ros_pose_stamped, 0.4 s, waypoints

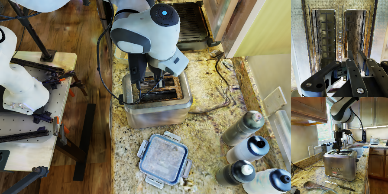R 604 -39 208, -1 9 -100, -15 98 9, 17. Camera 578 -461 883, -2 46 -89, 100 3 -1
pose: {position: {x: 0.6044, y: -0.0388, z: 0.2080}, orientation: {x: -0.076, y: 0.996, z: 0.046, w: 0.000}}
gripper: {position: 0.0165}

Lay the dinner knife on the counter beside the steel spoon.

pose: {position: {x: 0.5242, y: 0.0248, z: 0.2322}, orientation: {x: -0.059, y: 0.998, z: 0.022, w: 0.027}}
gripper: {position: 0.0343}
